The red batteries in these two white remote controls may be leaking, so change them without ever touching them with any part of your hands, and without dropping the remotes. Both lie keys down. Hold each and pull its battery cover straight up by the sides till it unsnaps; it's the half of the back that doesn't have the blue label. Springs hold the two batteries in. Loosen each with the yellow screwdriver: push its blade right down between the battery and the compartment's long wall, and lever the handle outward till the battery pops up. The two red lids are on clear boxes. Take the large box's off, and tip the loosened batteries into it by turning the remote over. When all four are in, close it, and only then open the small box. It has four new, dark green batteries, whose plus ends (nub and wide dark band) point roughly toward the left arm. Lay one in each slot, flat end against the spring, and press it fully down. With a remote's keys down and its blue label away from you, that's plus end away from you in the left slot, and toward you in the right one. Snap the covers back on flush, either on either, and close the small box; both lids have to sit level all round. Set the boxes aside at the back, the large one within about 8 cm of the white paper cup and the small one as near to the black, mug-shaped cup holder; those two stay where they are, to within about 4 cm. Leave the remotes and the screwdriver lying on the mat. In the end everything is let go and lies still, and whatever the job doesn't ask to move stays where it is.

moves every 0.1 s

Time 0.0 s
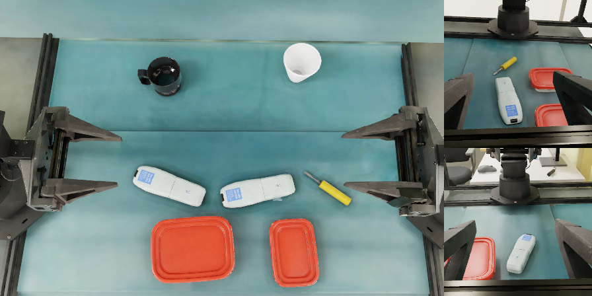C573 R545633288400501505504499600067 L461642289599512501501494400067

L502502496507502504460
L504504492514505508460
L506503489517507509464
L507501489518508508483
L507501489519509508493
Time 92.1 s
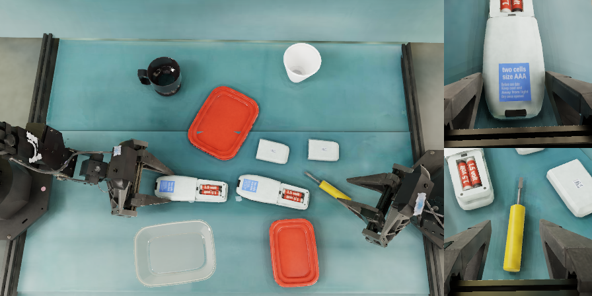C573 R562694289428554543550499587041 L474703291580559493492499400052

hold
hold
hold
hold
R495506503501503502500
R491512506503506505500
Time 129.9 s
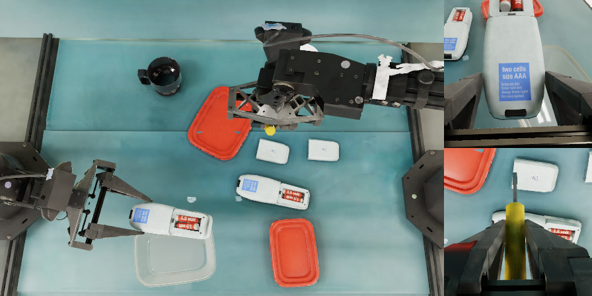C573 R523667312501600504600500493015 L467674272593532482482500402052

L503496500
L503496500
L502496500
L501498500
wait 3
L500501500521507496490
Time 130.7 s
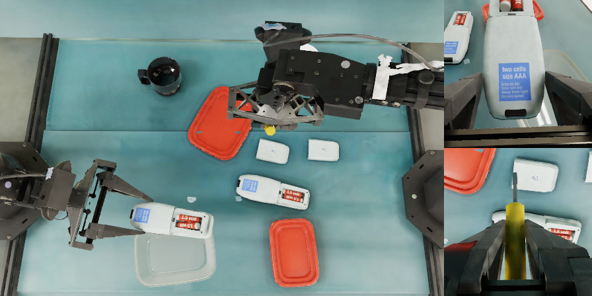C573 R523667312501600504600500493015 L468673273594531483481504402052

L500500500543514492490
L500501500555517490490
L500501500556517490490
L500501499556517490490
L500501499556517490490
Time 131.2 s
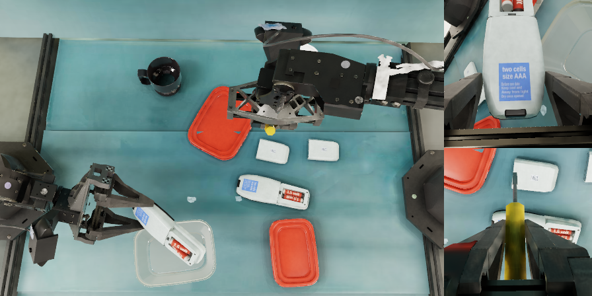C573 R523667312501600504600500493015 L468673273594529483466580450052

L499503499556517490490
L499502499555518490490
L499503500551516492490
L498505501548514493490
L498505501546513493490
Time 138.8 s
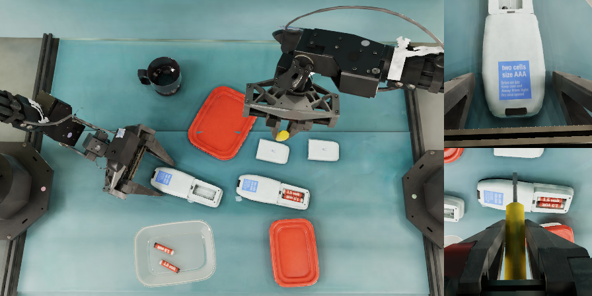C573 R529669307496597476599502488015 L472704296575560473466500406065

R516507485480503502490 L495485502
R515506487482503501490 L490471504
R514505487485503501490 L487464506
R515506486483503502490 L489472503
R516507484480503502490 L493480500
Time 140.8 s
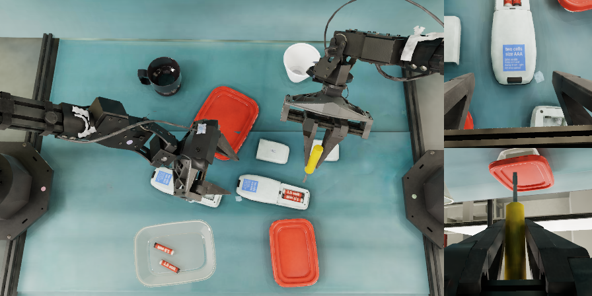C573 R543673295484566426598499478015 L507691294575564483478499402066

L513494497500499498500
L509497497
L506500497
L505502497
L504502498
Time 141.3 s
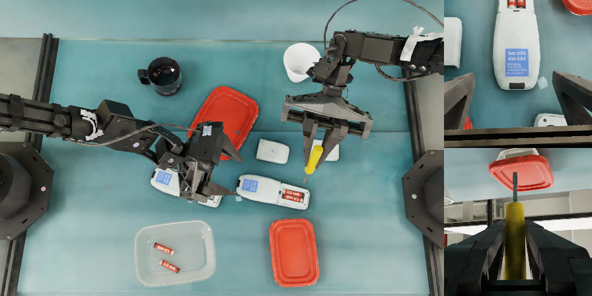C573 R543673295484565426598499478015 L509693295575564484480499402066

L504500497
L504497497
L503496497
L503495497
L503495497
L503495497
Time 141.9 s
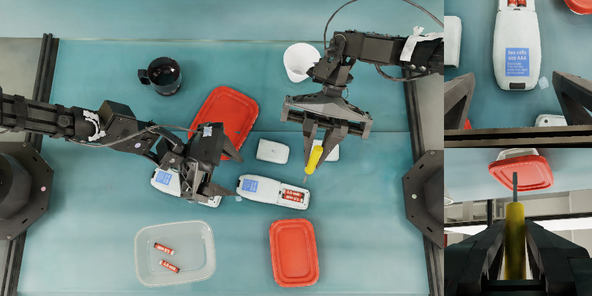C573 R543673295484565426598499478015 L509693294576564484480499402066

L503495497
L502496498
L502496499
L502497499
L501497501
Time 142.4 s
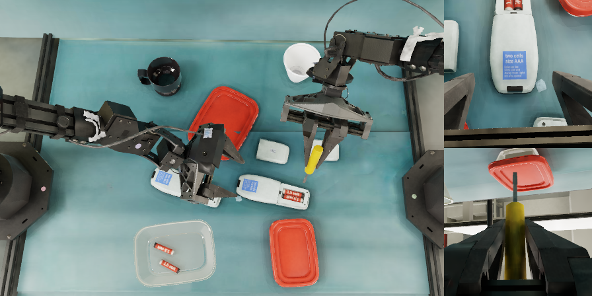C573 R543673295484565426598499478015 L510693294576563483479499402066

L501497500
L500498500
hold
L501497501
hold
hold
L501498500
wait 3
R497509492501501502490 L507505498
R494517487502503504490 L513511497
R495515487502502503490 L511514497
R497513488500499500490 L510519496500501502500
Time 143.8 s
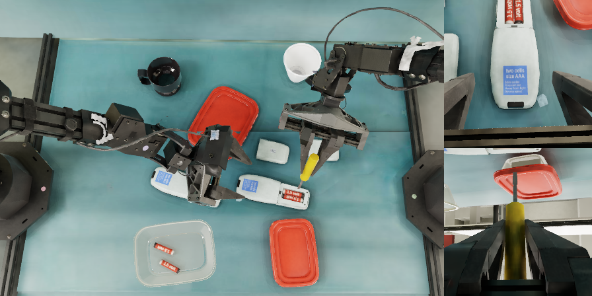C573 R541678292480566428597502475015 L514693293577561483479500402066

R499513491499498498490 L512520496
R499513493498498497490 L511520496
R499511494 L508519496
R499509495 L504518497
R500508496 L502518499
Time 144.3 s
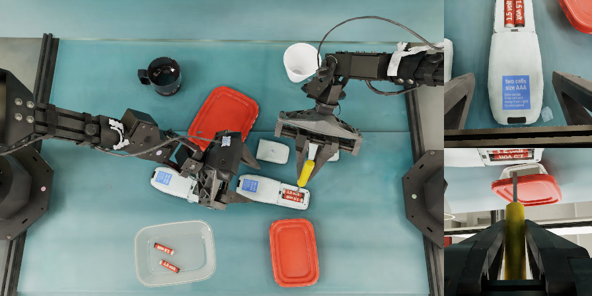C573 R541682291482566427597499476015 L518698292577561483478500402066

R500506495 L501516499
R501504496 L499515498
R501502497 L498514498
R501502497 L499511498
R501502497 L498510499
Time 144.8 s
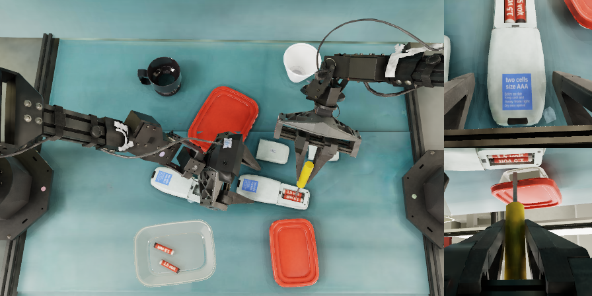C573 R541683290482566427597499476015 L519700292577561483479500402066

R501501497 L498509498
R501500498 L498509499
L498509498
L498508499
L498506499500501502460
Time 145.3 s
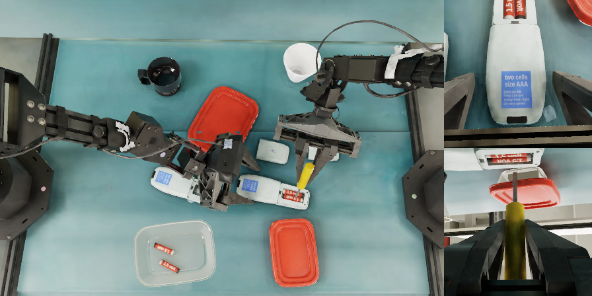C573 R541683290483566426597499477015 L518701292576562483478500402059

L498504499500501501460
L499501500500500500460
L500501500500500500460
L499502500500500501460
hold
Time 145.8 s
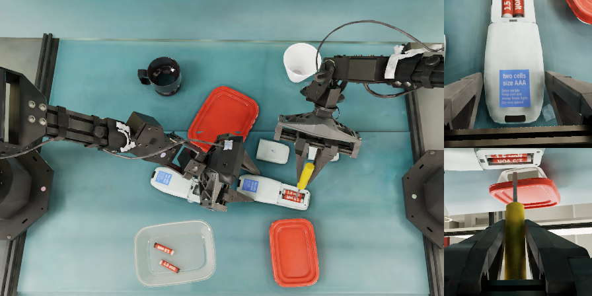C573 R541683289483566426597499477015 L518702291576562482477500403053

L499502500
L499502501
hold
L498502501
L497505501
L497504501
L497505501
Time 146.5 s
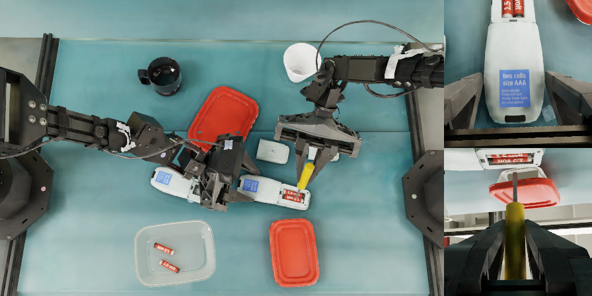C573 R541683289483566426597499477015 L519702291576562482478500403053

L497504500
L497504501
L497504501
L497505500
L497504500
L497504500
L497504500
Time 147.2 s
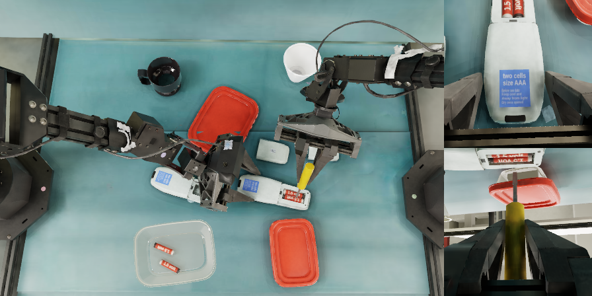C573 R541683289483565426597499477015 L519702291577562482477500403053

L497504499
L497504500
L497504500
L497504500
R501505498 L497504500
R502511496501500501490 L497504500
R502512496 L498502500
R501510498 L498503500
R501507499 L498502500
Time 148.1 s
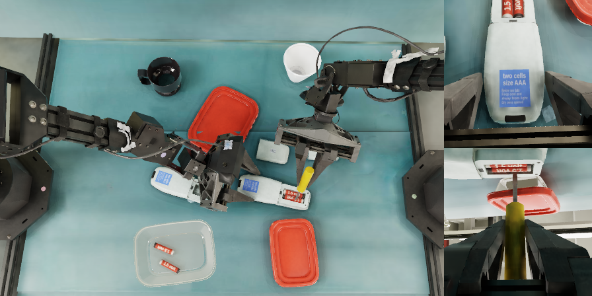C573 R541686289482566427597500477015 L519702291577562482477500403053

R500505499 L498502500
R500505497 L498502500
R500505496 L498503500
R500505493507500498490 L498502500
R499502491513500496490 L498503500
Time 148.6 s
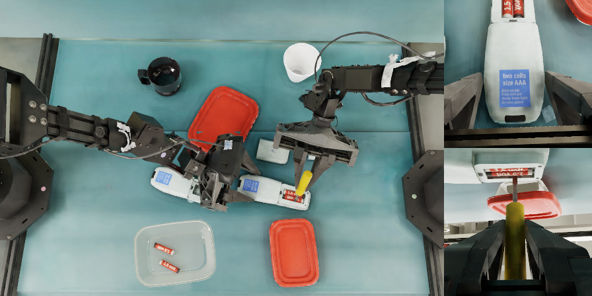C573 R540688287483569430597500476015 L519702291577562482477500403053

R499499492512499498490 L498502500
R499500492513499498490 L498502500
R500501492514500497490 L498503501
R501501493512499498490 L498503501
R501503492512499498490 L498502501
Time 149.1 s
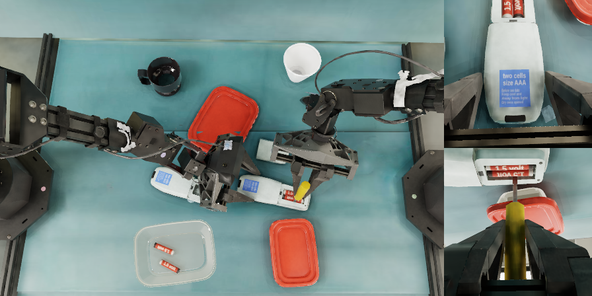C573 R540688284486582444597500476015 L519702291577562482477500403053

R500503492513499497490 L498502500
R500502492513499497490 L498502500
R501503496509498498490 L498502500
R502503497504498499490 L498502500
R502503498 L498502500
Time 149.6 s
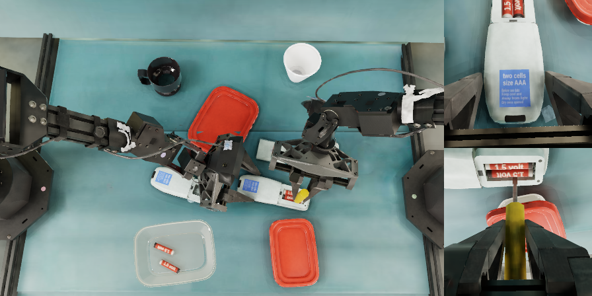C573 R539688282489588454597500476015 L519702291577562482477500403053

R501503498 L498502501
R502503498 L498503501
R502503498 L498502500
R502503498 L498502500
R501502498 L498502500
R501503499 L498502501
R502503498 L498502501
R502503498 L498503500
R502503498 L498502500
R501503499 L498502500
R501503498 L498502500
R501503498
R502503498 L498502501
R502503498 L498502500
R501503496505499498490 L498502500
R501503494510499497490 L498502500
R500504494514499496490 L498502500
R500504493515498496490 L498502500
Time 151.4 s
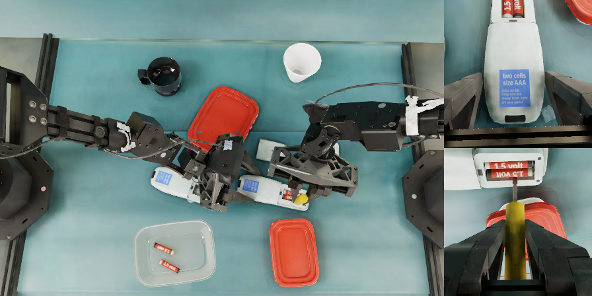C573 R539688281491593465597500475015 L519702291577562482477500403053

R501505493514498496490 L498503500
R500504494514498497490 L498502500
R501505494514498496490 L498502500
R501505495515499496490 L498502501
R500505495515499496490 L498502500
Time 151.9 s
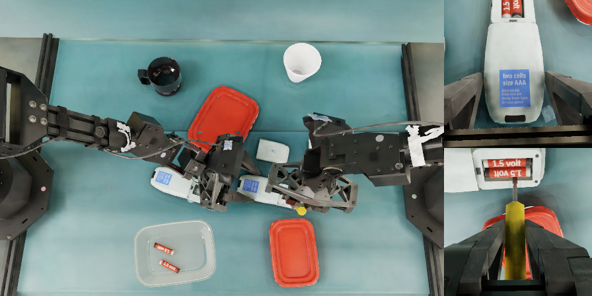C573 R539689278496599485597500475015 L519702291577562482477500403053

R500505495514499496490 L498502501
R499505496514499496490 L498502500
R499506496514499496490 L498502501
R499504498509499497490 L498502500
R499503500504499498490 L498502500
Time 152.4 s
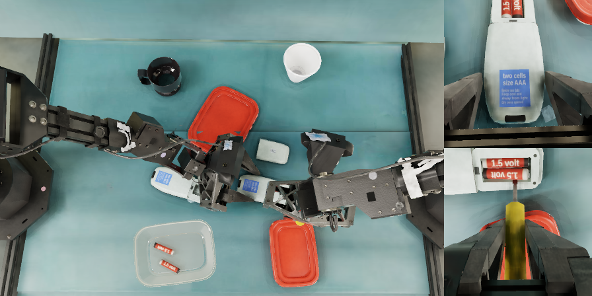C573 R539691276501600503597500477015 L519702291577562482477500403053

R497494495 L498502500
R497485491 L498502500
R496478492 L498502500
R494473495 L498502500
R494475498 L498502501
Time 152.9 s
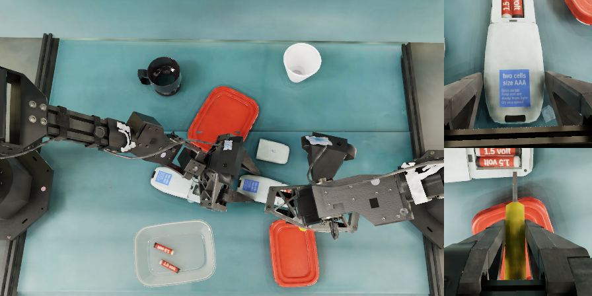C573 R540686274505600504597496478015 L519702291577562482477500403053

R493476500500501504490 L498503501
R493483502500479502490 L498503500
R493488502500455501490 L498502500
R494491502499442500490 L498502501
R493492502499440500490 L498502500
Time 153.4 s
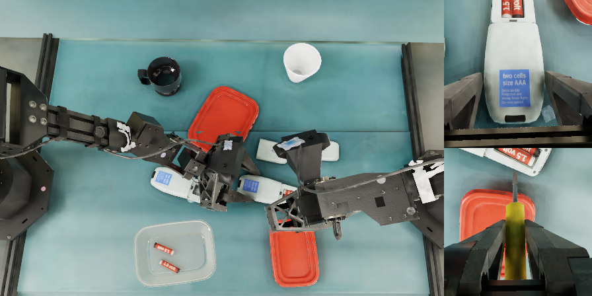C573 R540682274505600504594494533015 L519702291577562482477500403053

R493493501499440500490 L498502501
R493493501499440500490 L498502501
R493493501499440500490 L498502501
R493494501499440500490 L498502500
R493494501499440500490 L498502500
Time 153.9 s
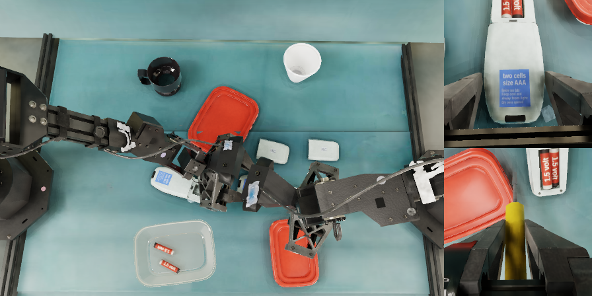C573 R540682274505600505523494597015 L519702291577562482477500403053

R493494501499440500490
R493494501499440499490 L498502500
R493494501499439499490 L498503500
R493493503504457497490 L498502500
R492492505509474497490 L498502500
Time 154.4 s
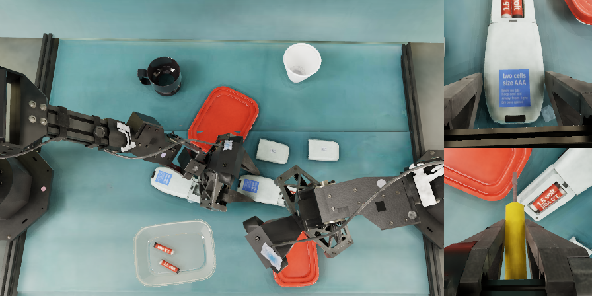C573 R539681275505599509441495581015 L519702291577562482477500403053

R492493505512482495490 L498502500
R492493505512483495490 L498503501
R492494506513484494490 L498502501
R492495506513485494490 L498502501
R492495506514485494490 L498502501
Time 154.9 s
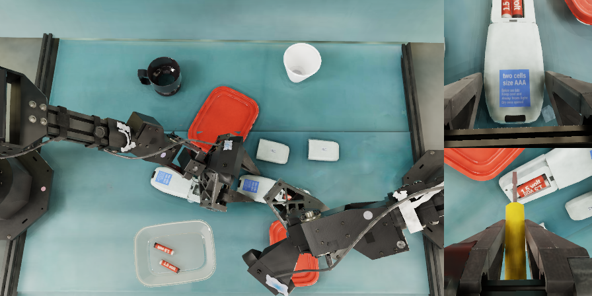C573 R538680277511595530421490561015 L519702291577562482477500403053

R492495507514485493490 L498502500
R492496507515485493490 L498502500
R492495507515486493490 L498502500
R493495506515487492490 L498502500
R493496506515487491490 L498502501
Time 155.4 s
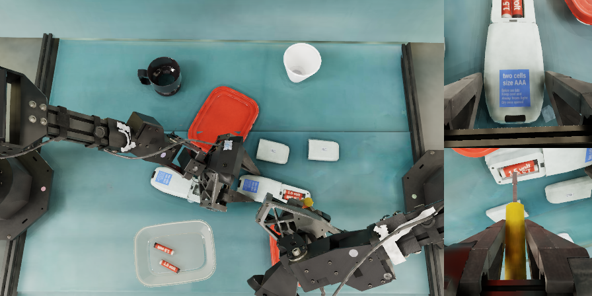C573 R538680279515583553409492540015 L519702291577562482477500403053

R493497507516488491490 L498502500
R493497507516488491490 L498502501
R494500506512492494490 L499502500
R494502506508495496490 L498502501
R495503505505497498490 L498503501
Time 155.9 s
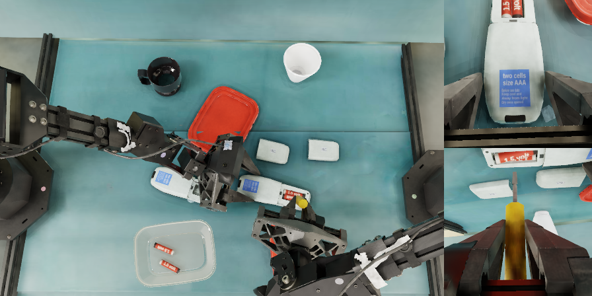C573 R537682281517571569404498526015 L519702291577562482477500403053

R495504505505498498490 L498502500
R495504505504498498490 L498502500
R495504505504498498490 L498502500
R495501504503499499490 L498502500
R495498503 L498502500
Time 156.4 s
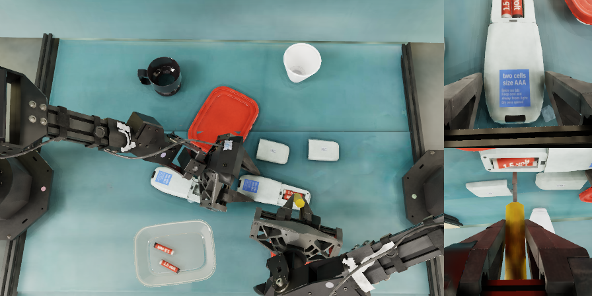C573 R537685283519566573403501524015 L519702291577562482477500403053

R496497502 L498502500
R495497501 L498502500
R495496501 L498502501
R496496502 L498502500
R497497502 L498502500
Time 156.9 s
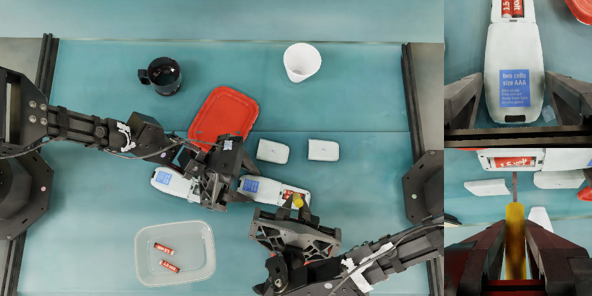C573 R536684283518566573403501524015 L519702291577562482477500403053

R497497501 L498502501
R498498501 L498502501
R499499501 L498503501
L498502501
L498502500
L499502501
L498502501
L498502500
R499504502 L498502500
R499508504501500501490 L498502500
